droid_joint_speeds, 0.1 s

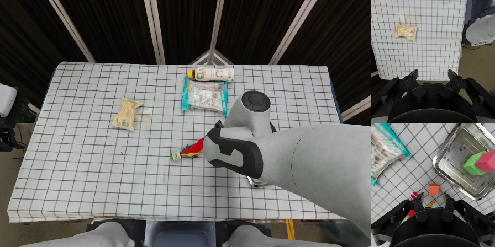R joints 7 -4 5 -161 5 157 2, 366 -178 85, 0 3 -100, -65 -76 -2, 55. L joints 10 -34 17 -148 11 114 65, 319 430 303, -1 -1 -100, -100 0 1, 85. Camera 124 -23 846, 38 1 -92, 2 -100 0

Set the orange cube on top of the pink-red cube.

[0.02, 0.03, -0.03, 0.02, 0.04, 0.00, -0.07, 0.35, 0.00, 0.00, 0.00, 0.00, 0.00, 0.00, 0.00, 0.00]
